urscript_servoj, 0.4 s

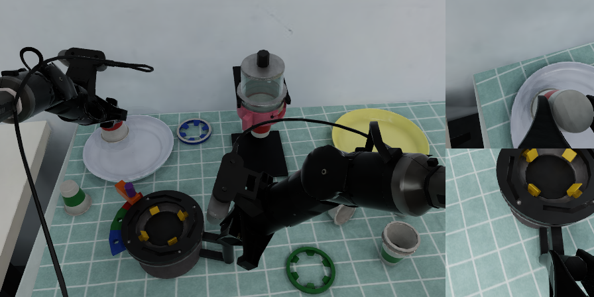R joints 39 116 -74 42 28 -68, 309 68 86, 13 60 -79, 98 -21 0, 18. L joints 2 131 -96 -22 25 33, 577 306 93, 64 -17 -75, -26 -97 -1, 39. Camera 17 49 586, 68 4 -73, 1 -100 -4
servoj([0.6864, 2.0264, -1.2828, 0.7291, 0.4967, -1.1939]) # right
rq_move(209) # right
servoj([0.0366, 2.2806, -1.6819, -0.3927, 0.4431, 0.5772]) # left
rq_move(155) # left

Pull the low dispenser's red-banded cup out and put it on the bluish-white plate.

rq_move(244) # right
servoj([0.0451, 2.3307, -1.7129, -0.4040, 0.4564, 0.5993]) # left
rq_move(183) # left
